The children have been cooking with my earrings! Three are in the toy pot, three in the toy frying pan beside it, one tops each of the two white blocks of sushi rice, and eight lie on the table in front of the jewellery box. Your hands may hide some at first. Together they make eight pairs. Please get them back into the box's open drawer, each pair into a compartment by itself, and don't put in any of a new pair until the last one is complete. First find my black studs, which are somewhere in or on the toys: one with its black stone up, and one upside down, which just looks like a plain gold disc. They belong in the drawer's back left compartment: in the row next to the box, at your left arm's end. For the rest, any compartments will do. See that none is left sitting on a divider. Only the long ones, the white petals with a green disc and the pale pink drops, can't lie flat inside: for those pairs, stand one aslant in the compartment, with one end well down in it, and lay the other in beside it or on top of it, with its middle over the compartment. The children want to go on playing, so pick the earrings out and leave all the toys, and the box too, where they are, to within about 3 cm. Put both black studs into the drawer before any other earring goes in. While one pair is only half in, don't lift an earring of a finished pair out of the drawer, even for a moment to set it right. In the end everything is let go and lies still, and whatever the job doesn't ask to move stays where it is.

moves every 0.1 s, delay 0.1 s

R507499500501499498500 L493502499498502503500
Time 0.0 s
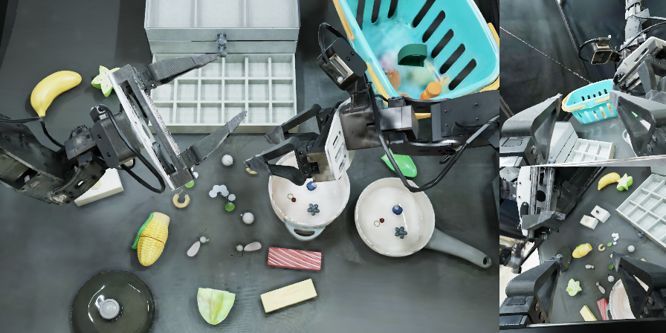C569 R503675321411544506536562570065 L496653333588476540546533418065

R513498499503499497500 L486503499496504505500
R523492500505498496495 L476501499492506507495
R529490499506497495495 L469499499490507508495
R539488499509495493492 L458503500487508511492
R547488499512494491494 L450507500485509514494
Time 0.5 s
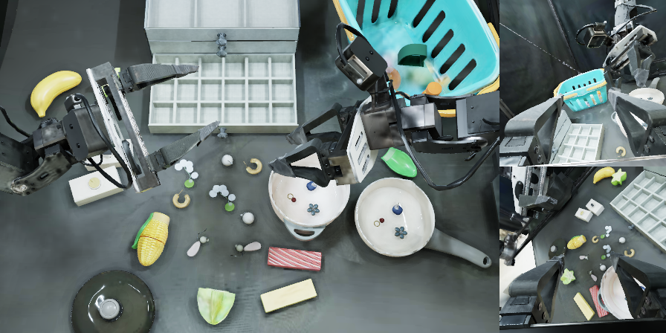C569 R512674321414551506538556574060 L487655331594491533534531411059

R556487499514492489490 L442509499483508516490
R562487498515490487492 L436511498483508517492
R562488497514489486488 L436513497483506519488
R561489497514489484492 L437515498486503521491
R554492499513488482489 L445513497488501525488
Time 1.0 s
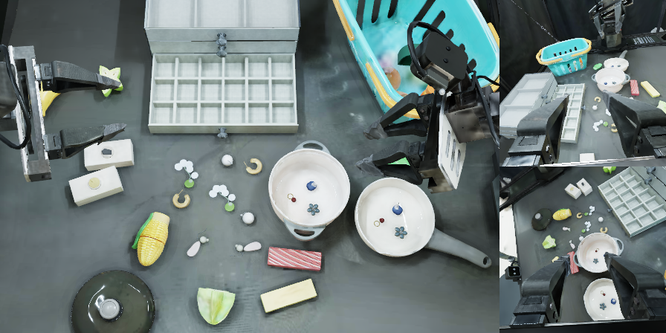C569 R537668319424564506533530590043 L461659330595523519516514402043

R546492500513488480492 L451513497488499528492
R533489501510488481490 L463507500491498531490
R525490501508489480494 L472501501491498532494
R516491502505491483494 L482498502492499529494
R509493502504493484500 L489497502493499526500
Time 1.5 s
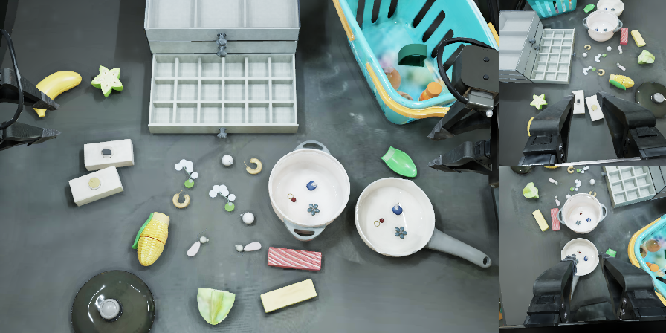C569 R556666318445584505518506598028 L442665329574566512512504401028

R504494503502496488500 L495495503494499520500
R501495502502496490500 L499495502495500516500
R498495502501498495500 L502494503497499508500
R497495502 L503494503499499503500
R496495502 L504493503
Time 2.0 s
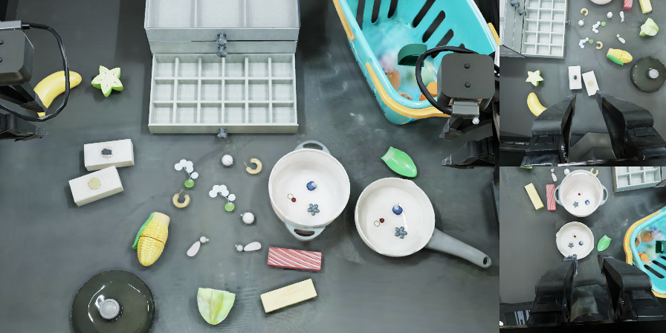C569 R560666319460591504512501599025 L439666329554584507511501401025

R496496502 L505493503
R496495502 L505494503
R496495502 L505494502
R497496502 L503495502
R498498501 L502496502
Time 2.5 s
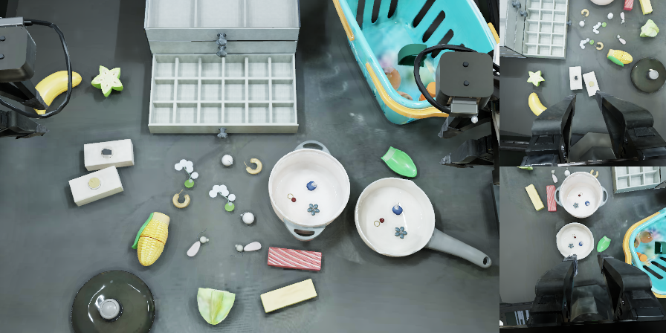C569 R559665319459591504511501599025 L440665329553584507512501401025

L501498502
hold
hold
hold
L502508501501502502500
L504516503502504503500
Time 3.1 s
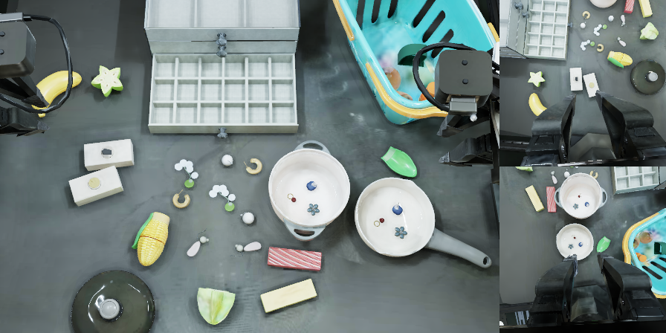C569 R558665319459591504511501599025 L440664330554584507513500401025

L506528505505511510500
L506540506508518516500
L505541505509524521500
L504537503508528523500
L505531502507531523500
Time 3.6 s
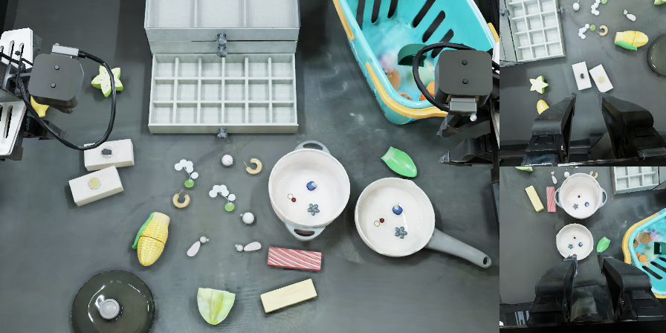C569 R558665319459591504511501599025 L443677332538592505487511401025

L504529502505532523500
L506531503503532522500
L507535504501531521500
L507536504500523516500
L506535503500515511500
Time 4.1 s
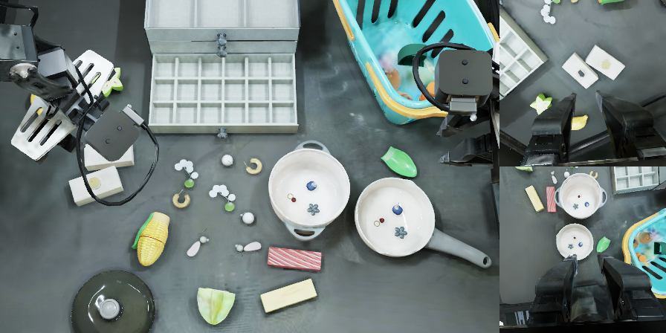C569 R558665319459591504511501599025 L447692335506600500441504420025

L503528501500508505500
L502521499500504501500
L499511497
L495506497
L494503496
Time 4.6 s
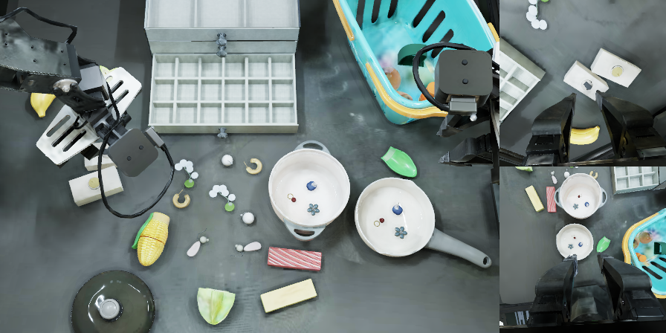C569 R558665319459591504511501599025 L450701337501600500433501425025

L493502496
L494501495
L493502496
L495500497
L497499498
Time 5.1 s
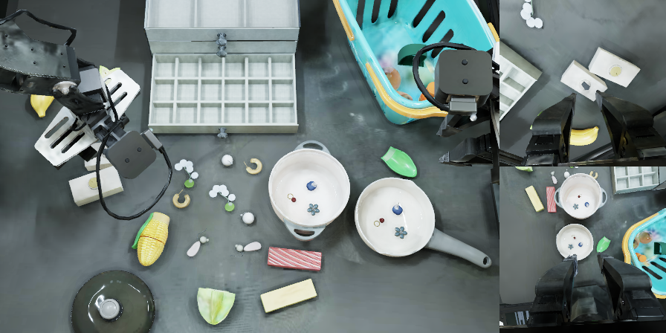C569 R558665319459591504511501599025 L448702336500600500433500426025

L500498498
hold
hold
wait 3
L499506501
L499511501
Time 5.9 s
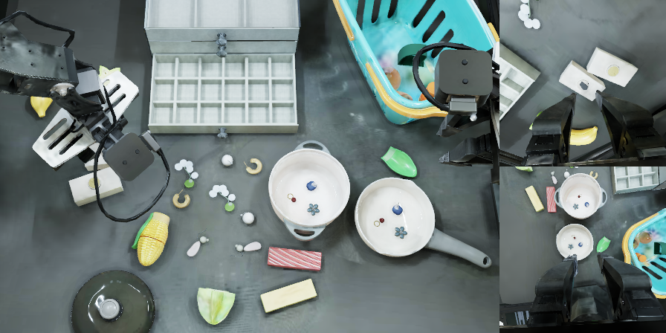C569 R558665319459591504511501599025 L448702336500600500433500426025

L499516501
L499519501
L499516501
L498514501
L498509501
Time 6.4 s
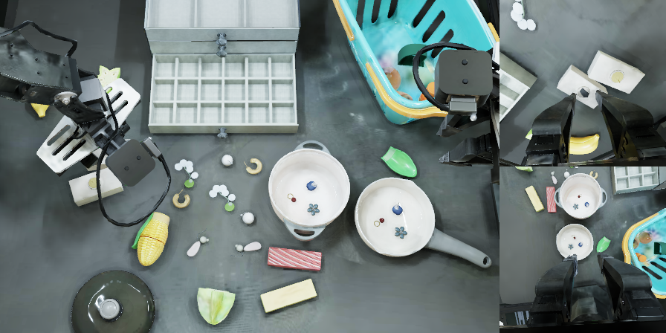C569 R558665319459591504511501599025 L448707336501600500432500426025

L498506501
L498504501
L498504501
L498504501
L499503501
L499503501
L499503501
L499503501
L499503501
L498503501
L498503501
L499503501
L499503501
L499503501
L499503501500500501474
L499503501500500501475
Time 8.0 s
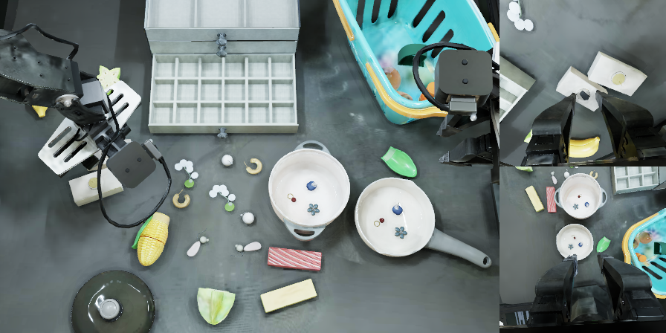C569 R558665319459591504512501599025 L448708335501600500432500426019

L500502502500500501487
L499501502500499501487
L499501502500499501487
L501495502500499500490
L503488503501499499490
L502483503501499500490
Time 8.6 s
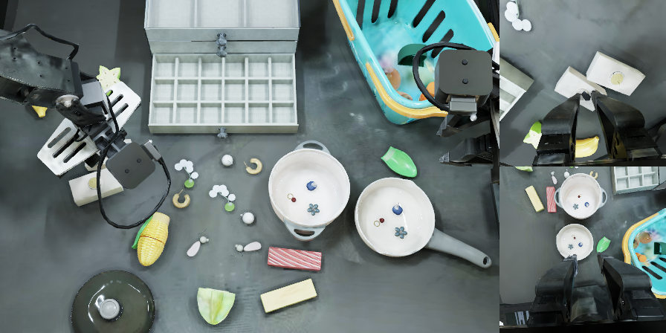C569 R558665319459591504512501599025 L448707335499600500432499427013

L502479503500500500490
L503484502
L504490502
L505493503
L506494503501499497490
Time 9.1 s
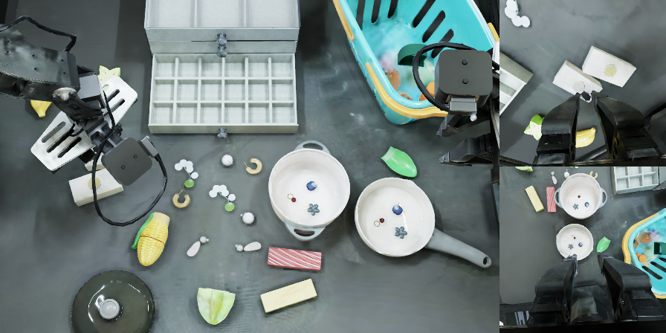C569 R558665319459591504512501599025 L447704335497600499432497427013

L505494503501499497490
L506494503
L505496503
L503497502
hold
hold
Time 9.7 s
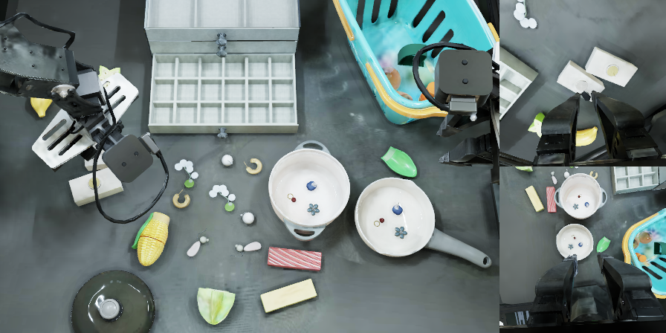C569 R558665319459591504512501599025 L448702336499600500432499427013

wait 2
L504500508501501501490
L509499516501503501490
L515499530504510503490
L520499539507517505490
L521499543511526508490
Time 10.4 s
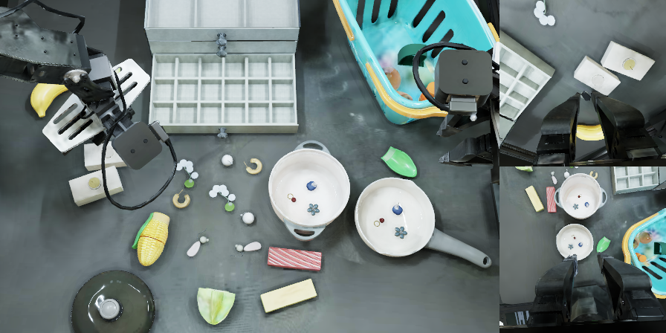C569 R558665319459591504512501599025 L452701343499600504427502432013

L522498544514532510490
L523498545514533513490
L524498547514532514490
L522499543510522511490
L519500539506514507490
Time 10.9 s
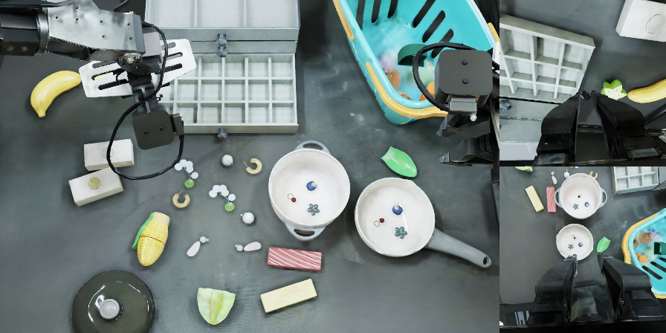C569 R558665319459591504512501599025 L464699362491596526404499473013

L513505529503507504490
L507509520502503503490
L504508509
L501505503
L500502500
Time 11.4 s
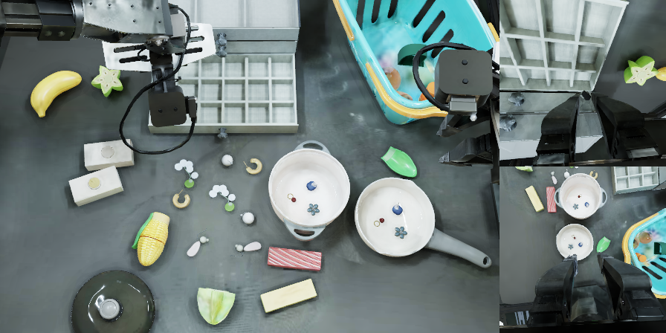C569 R558665319459591504512501599025 L468700372489594531402495481013

L500502500
L500502500
L499503500
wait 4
L501507501
L502512502
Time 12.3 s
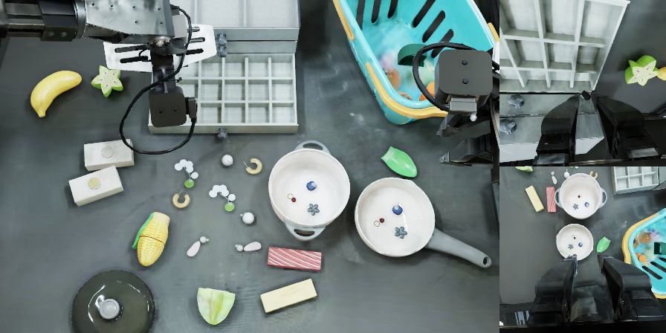C569 R558665319459591504512501599025 L469701372489594531402494482013

L501513502
L500511501
L498507501
L497504500
L497503500499499500514
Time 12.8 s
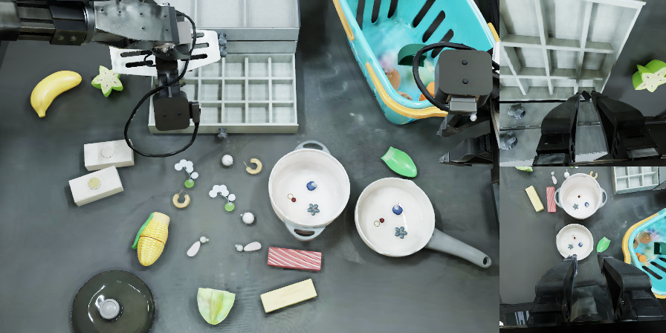C569 R558665319459591504512501599025 L470705373489594531402495483013

L496503499499499500505
L496502499
L497502499
L497501499
L498501499
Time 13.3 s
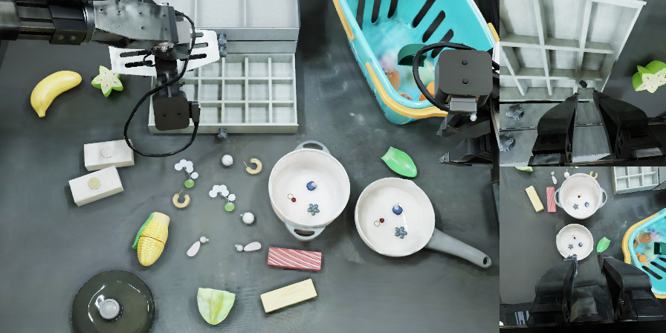C569 R558665319459591504512501599025 L469705373489595531402495483018

hold
hold
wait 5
L498491495
L496483491
L489481476499502500500
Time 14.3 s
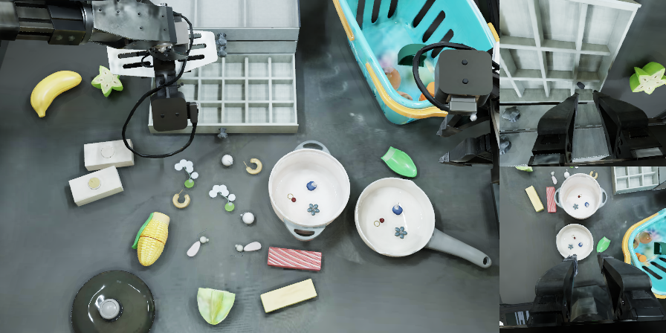C569 R558665319459591504512501599025 L468705372489595530402494482018

L485483461498504500500
L480489446492510499504
L476493439488515499500
L473495436483519498508
L473496435481522497506
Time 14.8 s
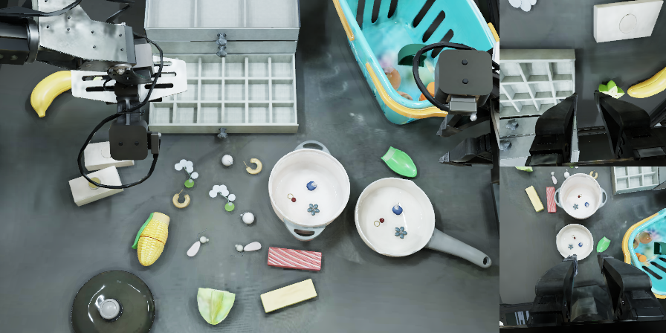C569 R558665319459591504512501599025 L459700354492597521400493494022

L473497437483519496500
L474499440487515497500
L477502448492510498500
L481505455495507499500
L487510470497504500500
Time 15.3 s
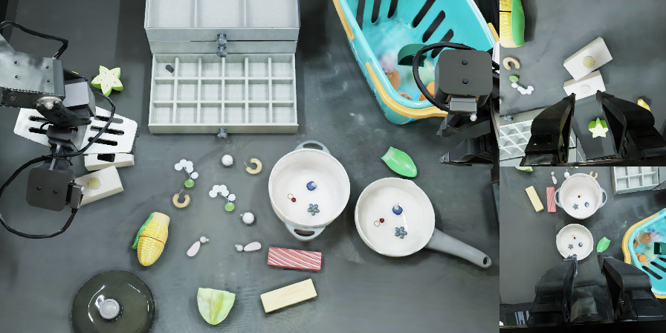C569 R558665319459591504512501599025 L447698330499600502402498518026

L492513481
L496510492
L498506495
L499504496
L499504496
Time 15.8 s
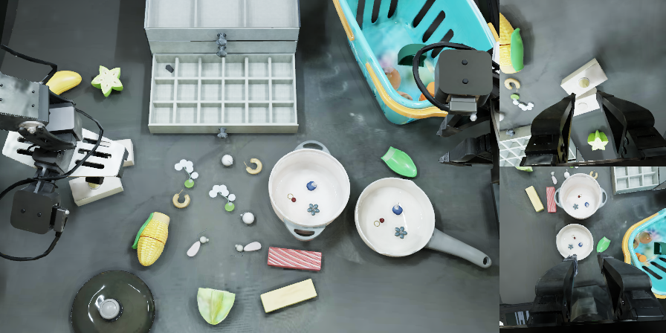C569 R558665319459591504512501599025 L444701325500600500402500520026

L499504497
L499504497
L499503498
L499502498
L499502499
hold
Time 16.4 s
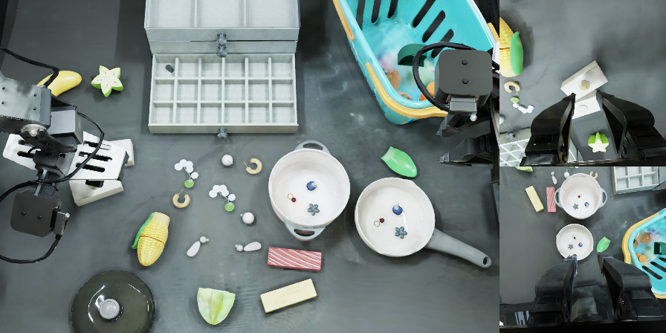C569 R558665319459591504512501599025 L444702324499600500402499521026

hold
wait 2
L500505502
L500510503
L500514503
L500515502
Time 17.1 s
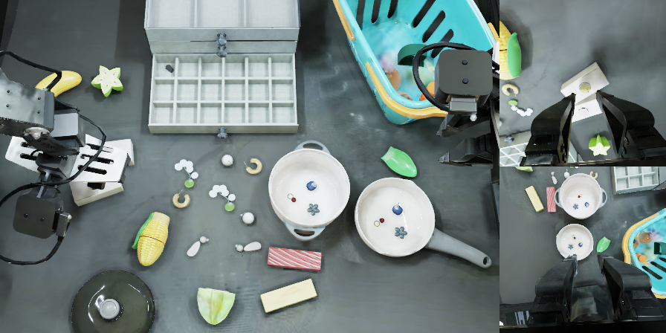C569 R558665319459591504512501599025 L444704324499600500402499521026

L500512503
L500510503
L500506503
L500503502
L499503502
